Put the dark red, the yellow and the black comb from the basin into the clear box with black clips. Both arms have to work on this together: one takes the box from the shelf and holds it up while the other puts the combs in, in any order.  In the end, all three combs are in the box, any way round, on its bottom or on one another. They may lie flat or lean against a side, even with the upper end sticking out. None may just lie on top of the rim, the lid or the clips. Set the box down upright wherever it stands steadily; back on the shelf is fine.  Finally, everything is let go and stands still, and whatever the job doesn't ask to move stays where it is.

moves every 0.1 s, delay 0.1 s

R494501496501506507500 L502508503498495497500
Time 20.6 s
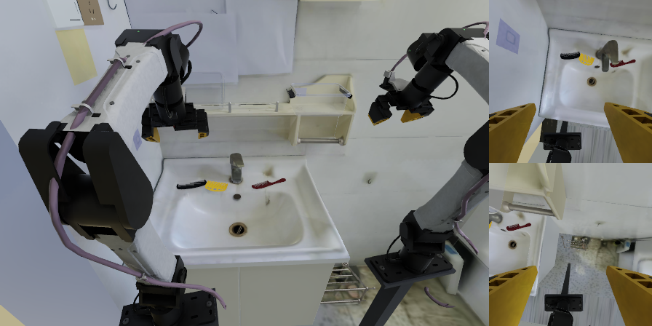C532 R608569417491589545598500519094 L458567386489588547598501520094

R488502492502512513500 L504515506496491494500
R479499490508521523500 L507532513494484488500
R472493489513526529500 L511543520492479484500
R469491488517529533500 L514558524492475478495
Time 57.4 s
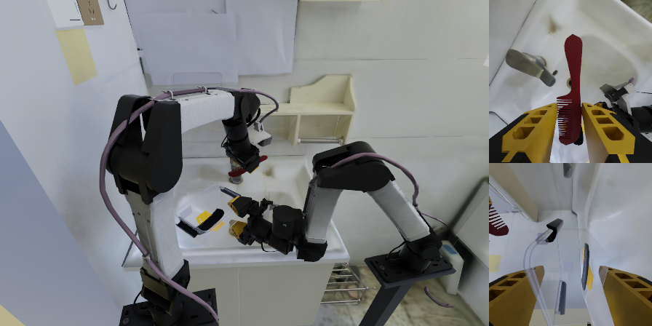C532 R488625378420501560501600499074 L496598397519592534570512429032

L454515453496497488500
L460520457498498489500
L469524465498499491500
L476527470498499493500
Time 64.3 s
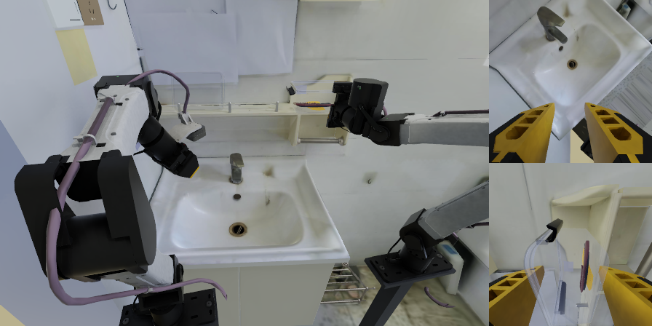C532 R570556435500500600500600500074 L464584373532587539577501436040

R502516503
R502514503
R502509503
R502507503
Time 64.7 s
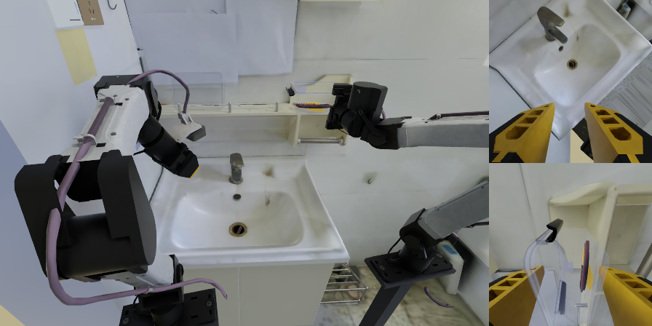C532 R570559435499501600500600499074 L464584373532587539577501436040

R503506503
R503506503
R503506503
R502505502
R501504501
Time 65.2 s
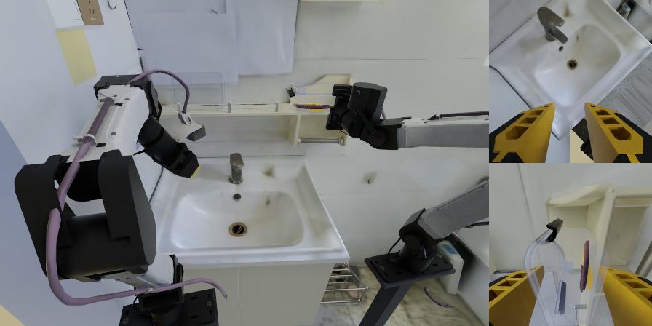C532 R571560435500501600500600499074 L464584373532587539577500436040

hold
hold
R500500501500500500520
R500500500500500500520
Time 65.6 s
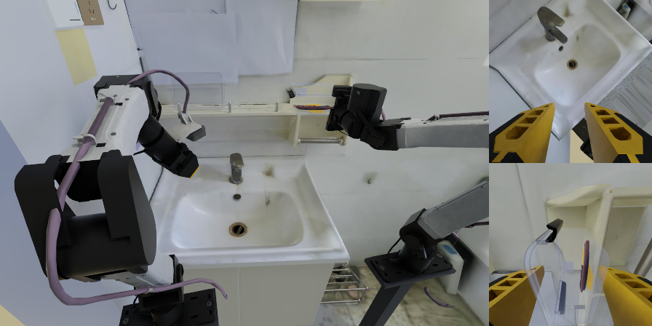C532 R571560435500501600500600499082 L464584373532587539577500436040

R500502500500500500512
R500502500
R500502500
R500503500
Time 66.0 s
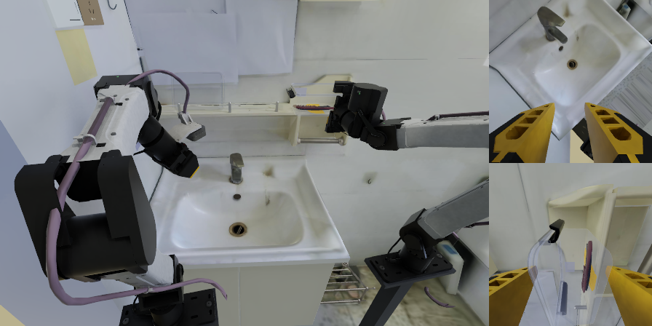C532 R571559435500500600499600500093 L464584373532587539577500436040

R499503494499504499500
R499503489499508500500
R496503478499511500500
R495503471499514500500
